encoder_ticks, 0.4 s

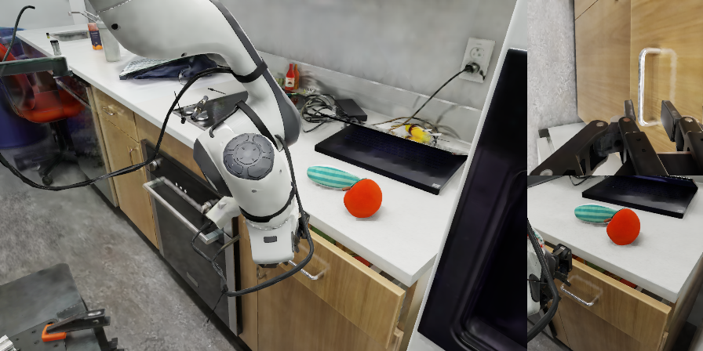R joints 16 31 -13 -127 102 163 -10, 569 -5 161, 42 21 -88, 90 7 44, 31. Camera 179 -447 695, 51 69 -51, 81 -59 0
2226,2397,1896,606,3211,3900,1936,31

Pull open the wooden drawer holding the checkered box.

2226,2395,1897,609,3224,3906,1923,30
